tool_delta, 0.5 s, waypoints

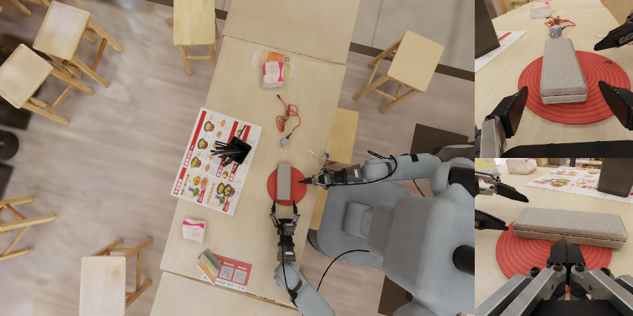R 272 1101 -9, -93 35 -13, -13 0 99, 0. L 203 1108 -92, 3 34 94, 100 0 -3, 78. Camera 1142, 0 100 9, 100 0 0

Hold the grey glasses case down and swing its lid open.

R493499509500500500500 L486501514500500500499
